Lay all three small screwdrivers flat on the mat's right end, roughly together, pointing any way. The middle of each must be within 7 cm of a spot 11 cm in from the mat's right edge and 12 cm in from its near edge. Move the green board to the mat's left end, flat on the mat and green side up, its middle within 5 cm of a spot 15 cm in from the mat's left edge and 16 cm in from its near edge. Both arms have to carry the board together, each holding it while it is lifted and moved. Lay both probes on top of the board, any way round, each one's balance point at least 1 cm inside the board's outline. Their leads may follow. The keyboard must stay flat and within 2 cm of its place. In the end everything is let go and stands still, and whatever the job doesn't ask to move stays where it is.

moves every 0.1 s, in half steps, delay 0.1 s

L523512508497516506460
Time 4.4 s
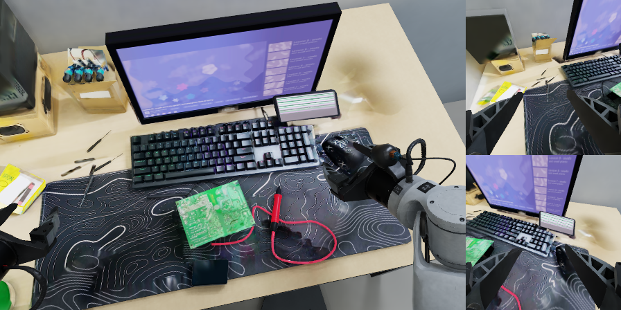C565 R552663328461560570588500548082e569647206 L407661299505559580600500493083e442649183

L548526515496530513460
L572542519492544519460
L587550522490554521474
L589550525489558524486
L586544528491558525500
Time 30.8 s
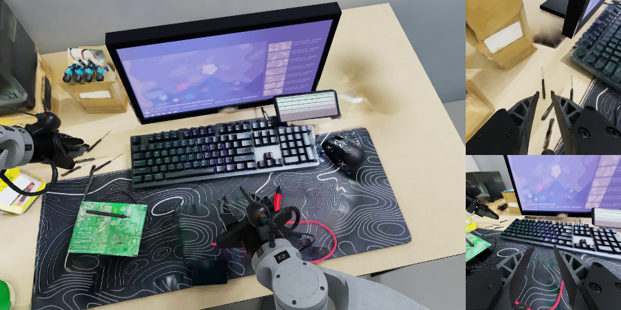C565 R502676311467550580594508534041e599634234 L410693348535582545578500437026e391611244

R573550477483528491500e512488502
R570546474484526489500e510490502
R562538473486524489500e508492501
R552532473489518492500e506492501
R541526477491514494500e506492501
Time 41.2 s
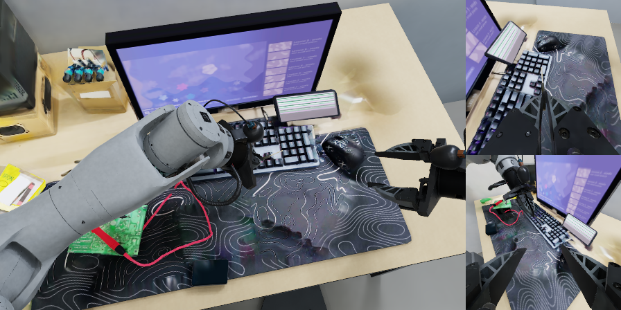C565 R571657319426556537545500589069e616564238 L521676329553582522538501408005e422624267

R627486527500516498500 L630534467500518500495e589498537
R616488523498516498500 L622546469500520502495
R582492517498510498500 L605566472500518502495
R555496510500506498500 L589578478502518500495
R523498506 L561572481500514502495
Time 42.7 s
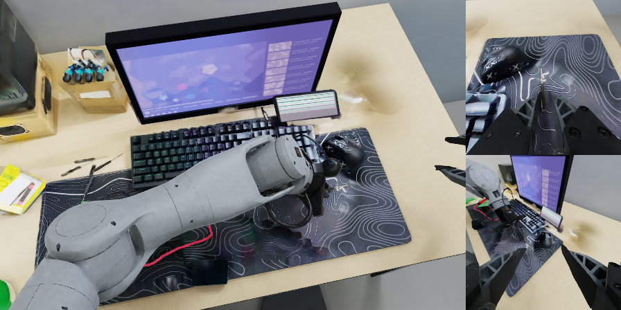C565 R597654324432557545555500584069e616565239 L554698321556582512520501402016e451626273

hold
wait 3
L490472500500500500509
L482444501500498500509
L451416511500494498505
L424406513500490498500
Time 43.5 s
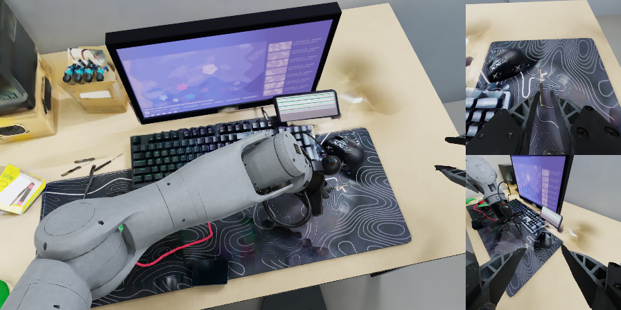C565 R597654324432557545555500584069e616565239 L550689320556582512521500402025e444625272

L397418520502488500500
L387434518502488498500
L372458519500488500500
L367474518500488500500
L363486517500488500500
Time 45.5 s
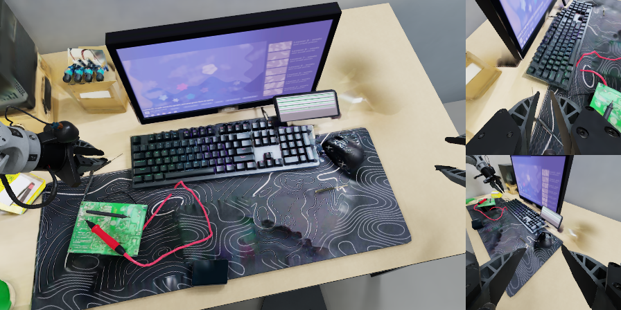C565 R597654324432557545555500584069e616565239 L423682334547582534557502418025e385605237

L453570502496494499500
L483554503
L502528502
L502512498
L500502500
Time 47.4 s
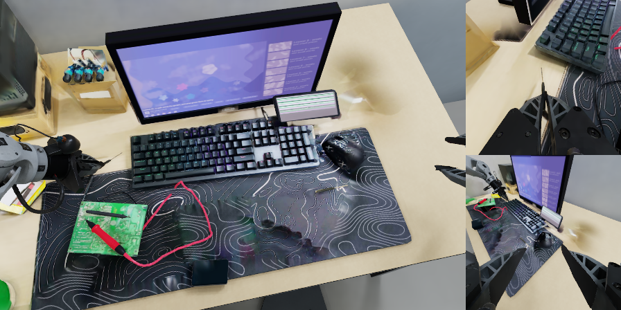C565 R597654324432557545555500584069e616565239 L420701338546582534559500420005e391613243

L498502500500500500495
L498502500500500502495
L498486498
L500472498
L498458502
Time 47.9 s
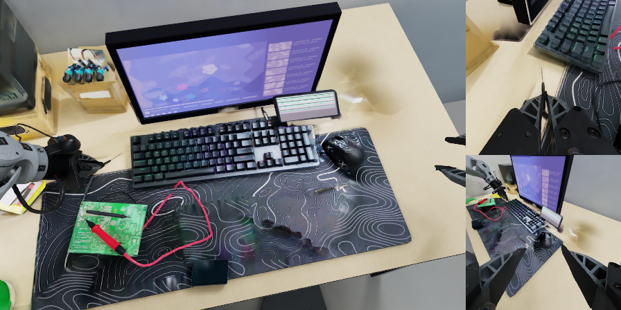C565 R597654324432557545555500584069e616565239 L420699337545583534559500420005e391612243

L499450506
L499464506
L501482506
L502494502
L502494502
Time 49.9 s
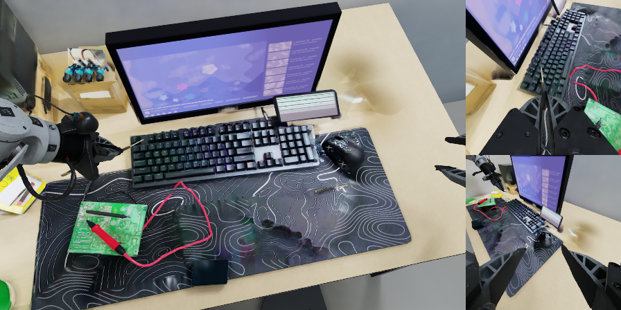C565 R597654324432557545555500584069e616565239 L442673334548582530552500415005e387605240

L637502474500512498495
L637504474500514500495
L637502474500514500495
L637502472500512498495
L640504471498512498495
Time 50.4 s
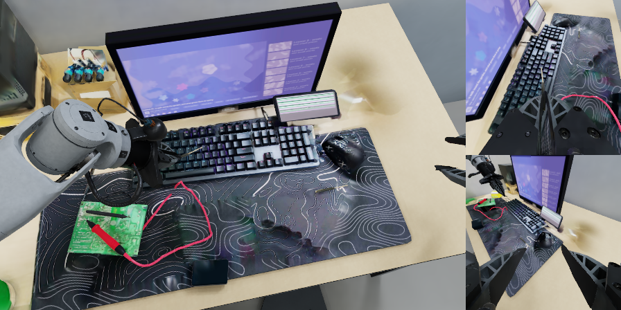C565 R597654324432557545555500584069e616565239 L474672329550582526544501410005e394613248

L638504470498512498495
L639500473500514498495
L640502471500514498495
L637504472500512500495
L635506472498510500495
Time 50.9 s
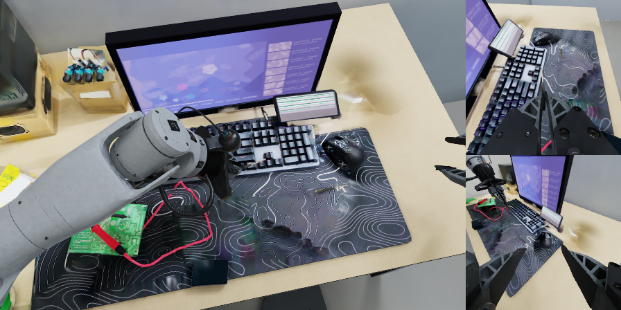C565 R597654324432557545555500584069e616565239 L511672322553582521535501406005e412622261

L635516474498512498495
L633524474500512500495
L622546476500512500495
L619562471498514500495
L595584479500512502495
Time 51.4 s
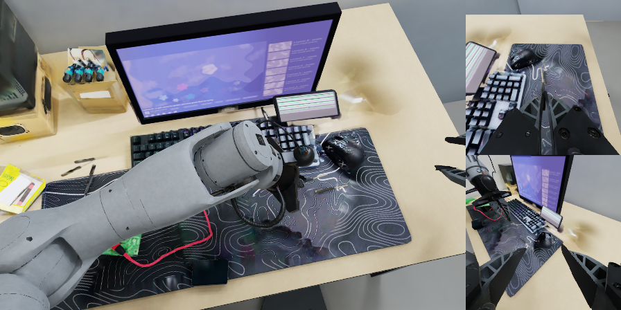C565 R597654324432557545555500584069e616565239 L539679318556582516527501404005e432627269

L585586479500510502495
L556576484498506502495
L541558485498506502495
L520542493e526498503
L509532494
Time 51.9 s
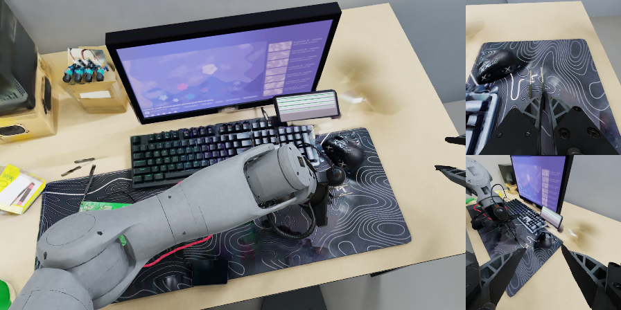C565 R597654324432557545555500584069e616565239 L556696314556582511520500402005e448629270

L500518500502500500514
L500510500502500500512
L498506498500500500509
L498504498
L498504498
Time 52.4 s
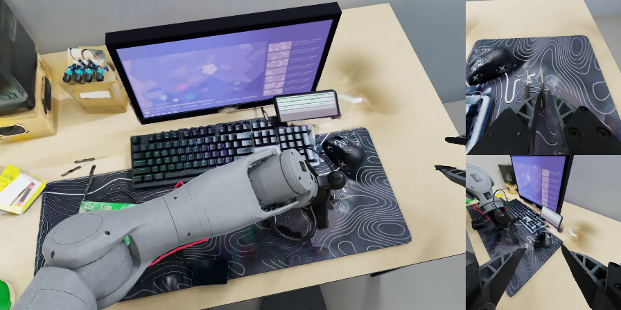C565 R597654324432557545555500584069e616565239 L556698314556582512520500402016e449629270

L500504498
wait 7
L490470500500496500509
L480442500500494502509
L452412505498484500506
L425398509496474499500
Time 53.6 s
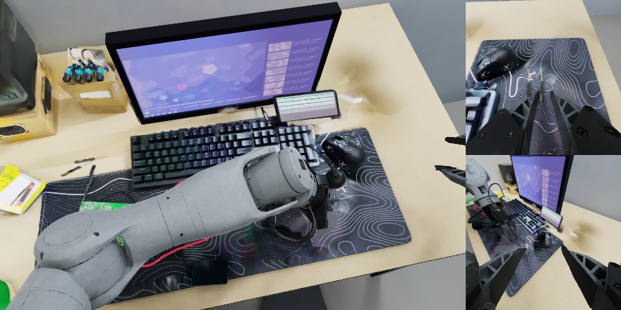C565 R597654324432557545555500584069e616565239 L551689314554583514526500403025e442628270

L401408508494466497500
L386422512496466499500
L366446512497468504500e384444491
L359462513499470504500e390460470
L356484508497472504500
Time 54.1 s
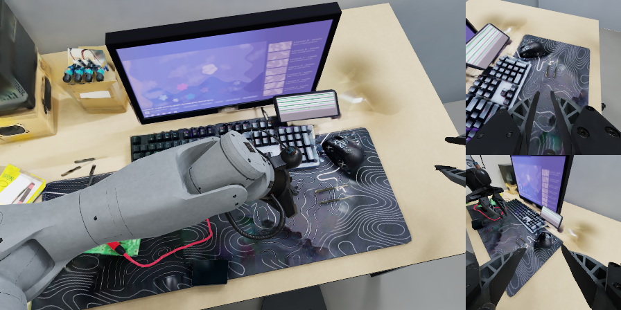C565 R597654324432557545555500584069e616565239 L523673315548584525553495415025e419620266

L358490508496472501500
L358498508494470501500
L360498507496468501500
L358500507496468501500e421456431
L359500505494468501500e427446432
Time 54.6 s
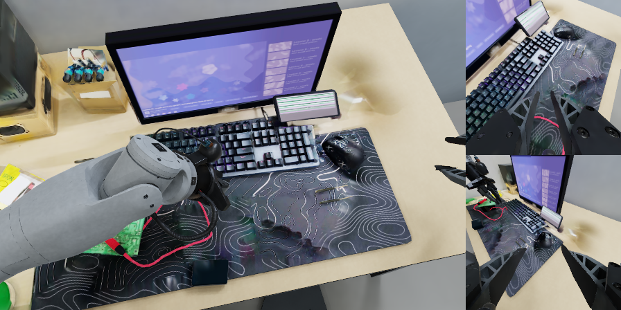C565 R597654324432557545555500584069e616565239 L492672317541585533571493430025e399615252

L354498508495470505500
L357496506495470503500
L360494507496470501500
L359498505496468501500
L359504505496470501500
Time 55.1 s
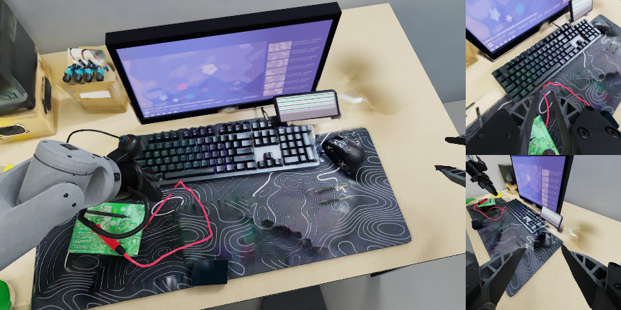C565 R597654324432557545555500584069e616565239 L453672319529588539588491454025e384604234

L357510506496472501500
L358528507495466503500
L365544506495462503500
L390564500493466503500
L409578497494470501500
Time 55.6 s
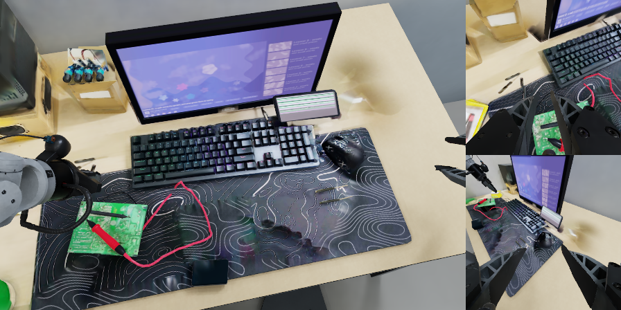C565 R597654324432557545555500584069e616565239 L420680321515589542598492482025e381599224

L450570497494484499500
L480556500496494499500
L497526504
L502510498
hold
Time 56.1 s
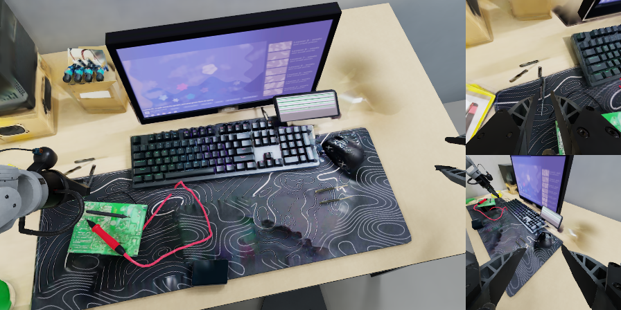C565 R597654324432557545555500584069e616565239 L413691321512590541599492490025e382602224

hold
L503516507
L504532513
L506536511
L506530511
L505524507
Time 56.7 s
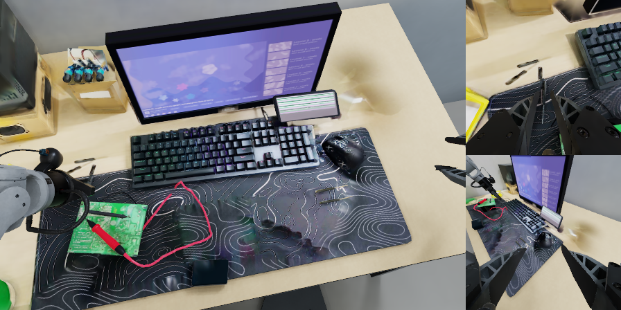C565 R597654324432557545555500584069e616565239 L414697324512590541599492490025e383605227

L504520503
L502512500500500500474
L502504500500500500474
L503504496498500500487
L501502496498500500495
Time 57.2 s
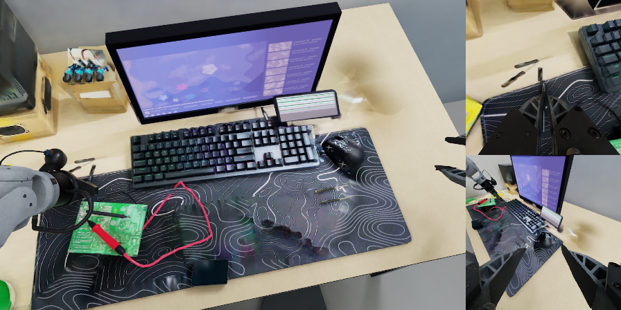C565 R597654324432557545555500584069e616565239 L414699325512590542599492490006e383606228

L501502496498500500495
L501502496498500500495
L501476496
L500452498
L499426508
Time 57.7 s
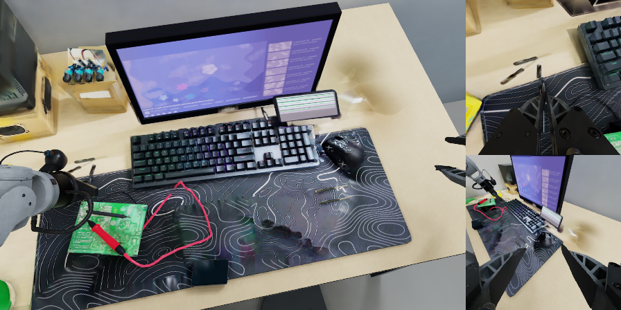C565 R597654324432557545555500584069e616565239 L414696323512591539599491490006e383605228

L498414510
L498444510
L496474509
L500494502
L500494502
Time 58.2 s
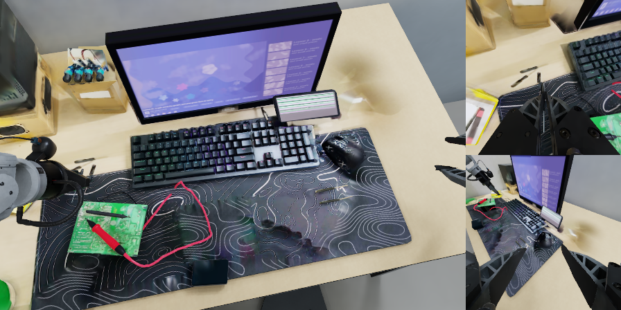C565 R597654324432557545555500584069e616565239 L414686324512591540599492490006e381601226

L500494502
L499494504
L499496504
L500496502
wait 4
L516474499502508500495
L531448498502518500495
L567436498502526502495
L596440495504530503495
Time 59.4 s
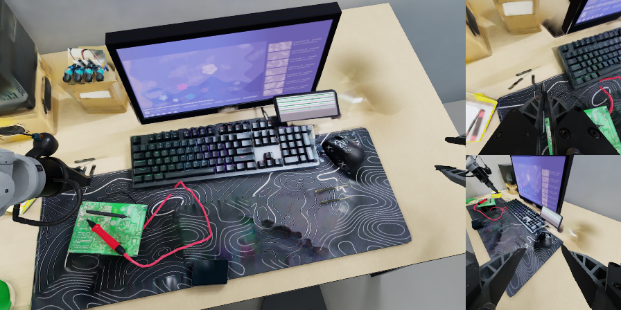C565 R597654324432557545555500584069e616565239 L420678323515591539598493480006e382601227

L632462492504532501495
L636482488502528500495
L645494486500530500495
L645500484500530500495
L645502484502530500495
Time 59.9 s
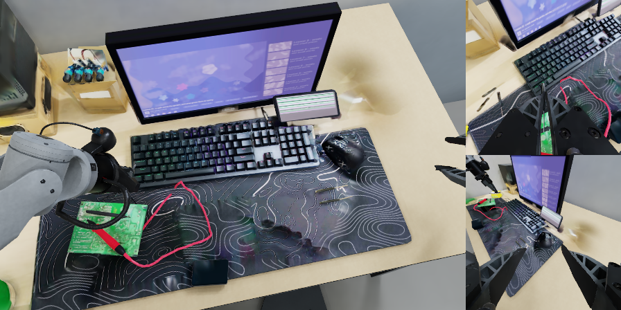C565 R597654324432557545555500584069e616565239 L450673321523590537591494458006e385604236

L646502482502532500495e542512583
L646502482500532500495e549506588
L641498487502532502495
L641498487502530502495
L641502483502530502495
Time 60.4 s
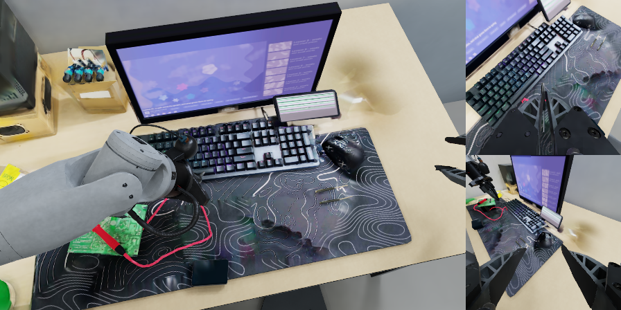C565 R597654324432557545555500584069e616565239 L485673317531590531577496436006e397608255

L643502484502530502495e588496585
L643502484500530502495e595486582
L639498487502530502495
L639500487502530502495
L639512485502530502495
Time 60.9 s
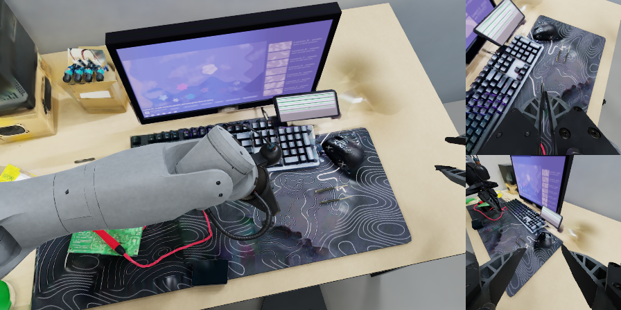C565 R597654324432557545555500584069e616565239 L523673313537590522556497417006e423608275

L639520485502530502495e622480545
L631542483502530502495e622474535
L622554490506532503495
L602576488503532505495
L589590490503530505495
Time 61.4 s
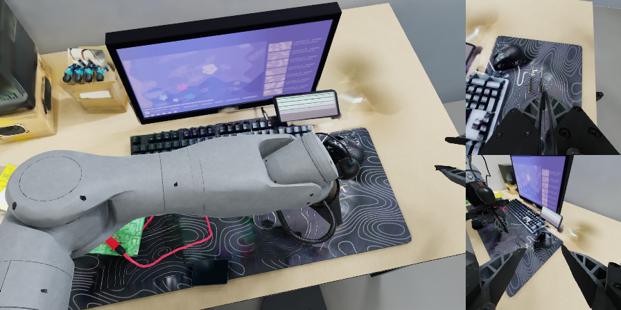C565 R597654324432557545555500584069e616565239 L553682310542590513534498406006e449606282

L560580495503522505495
L542562491501514504495
L521544496502506502495
L509534498
L500522498500502502514
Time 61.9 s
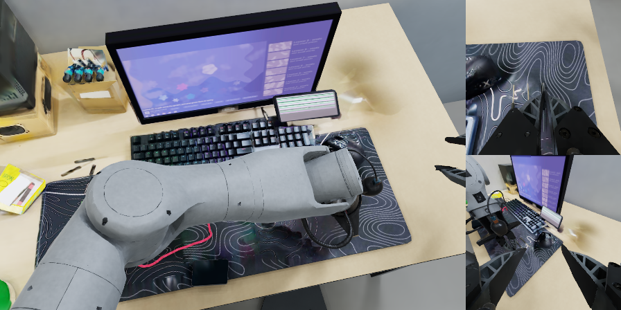C565 R597654324432557545555500584069e616565239 L565697309542590509520500402006e467608280

L498510498500500502512
L500504498502500500508
L500502498
hold
hold
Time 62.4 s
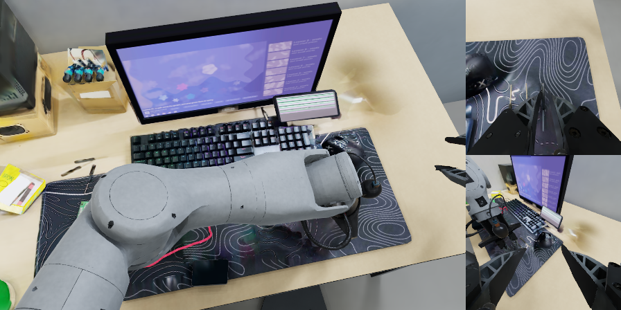C565 R597654324432557545555500584069e616565239 L565698309541591509520501402016e467608280

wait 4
L494476499500500500540
L490450500500500500540
L461428501502500488530
L429422497504500478511
L406432501504498478500
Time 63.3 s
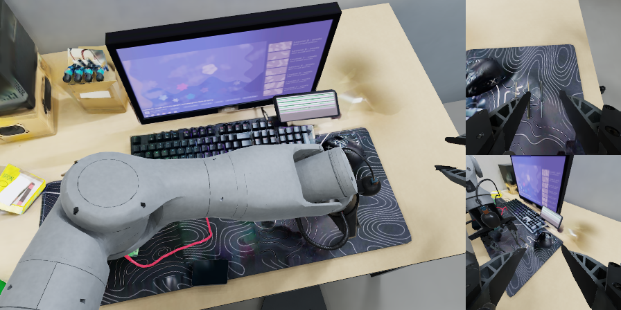C565 R597654324432557545555500584069e616565239 L561689308546588509519500402058e458605282

L411436500504498478500
L431450500503500482500
L447464500504500489500
L474480499
L491492502
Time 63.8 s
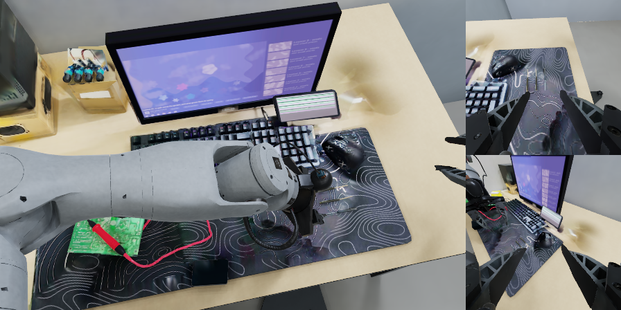C565 R597654324432557545555500584069e616565239 L543677307559580512520500402059e431601281

L502496502
L502496500
L502496500
L502496500
hold
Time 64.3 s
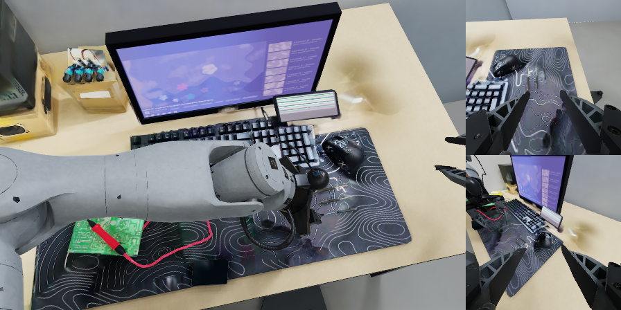C565 R597654324432557545555500584069e616565239 L543676307559580512520500402059e430601281

hold
hold
hold
hold
hold
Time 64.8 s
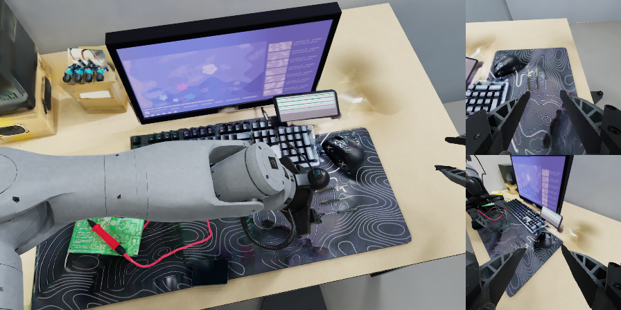C565 R597654324432557545555500584069e616565239 L543676307559580512520501402059e430601281

hold
hold
hold
hold
hold
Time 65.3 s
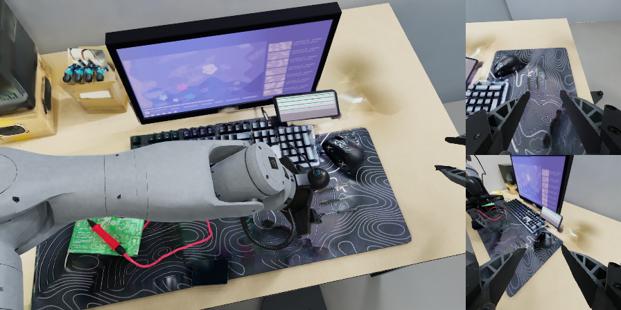C565 R597654324432557545555500584069e616565239 L543676307559580512520501402059e430601281

done
